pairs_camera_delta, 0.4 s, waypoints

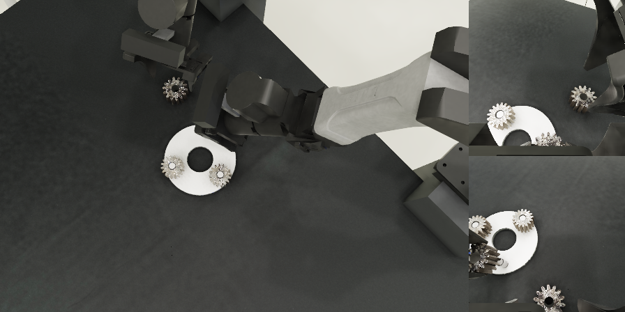R -114 -145 814, -23 78 58, -94 -33 7, 74. L -43 -56 795, -78 -6 62, 23 -95 20, 40. Camera 846, 0 -20 -98

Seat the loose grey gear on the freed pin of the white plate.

R: position x=+0 y=+0 z=+0 grip=-1 | L: position x=-1 y=+4 z=+19 rotation rx=+0.1 ry=+0.3 rz=+0.2 grip=-13
